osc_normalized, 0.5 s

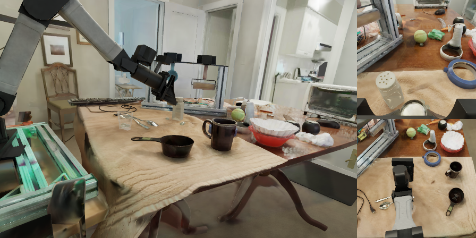R 551 76 96, 92 3 -40, 2 -100 -3, 43. Camera 204 -655 232, 45 86 -25, 89 -45 8

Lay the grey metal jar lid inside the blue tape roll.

[0.195, -0.297, 0.058, -0.015, 0.009, -0.072, 0.02]
